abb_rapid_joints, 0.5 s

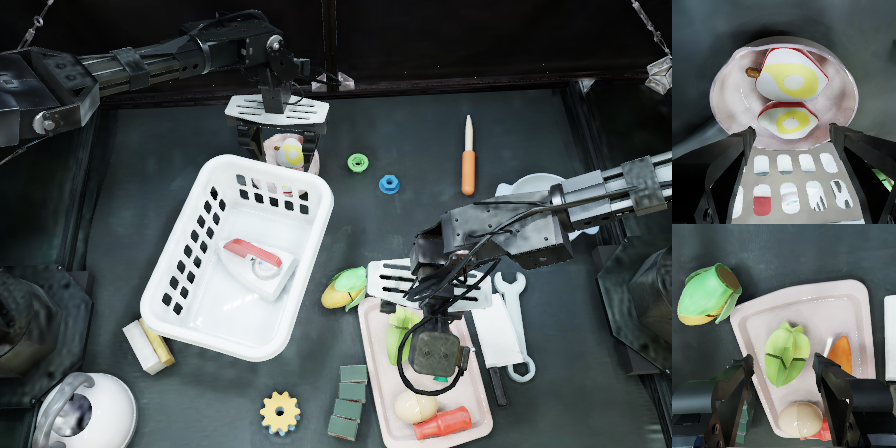R joints -2 7 26 4 48 -86, -4 -89 71, -6 15 -99, -12 -98 -14, 50. L joints 40 33 -11 -12 74 -35, 249 83 49, -24 -4 -97, -21 -97 9, 61. Camera -226 4 791, 44 0 -90, -4 -100 -2
T_ROB_R: MoveAbsJ [-1.6,6.9,25.7,4.5,48.0,-86.1], vmax, fine, tool0;
T_ROB_R: g_MoveTo 50.0;
T_ROB_L: MoveAbsJ [39.9,33.5,-10.6,-12.0,74.0,-35.3], vmax, fine, tool0;
T_ROB_L: g_MoveTo 60.6;

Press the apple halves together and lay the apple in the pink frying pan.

T_ROB_R: g_MoveTo 49.1;
T_ROB_L: MoveAbsJ [39.8,34.1,-9.7,-12.1,73.6,-34.9], vmax, fine, tool0;
T_ROB_L: g_MoveTo 61.4;
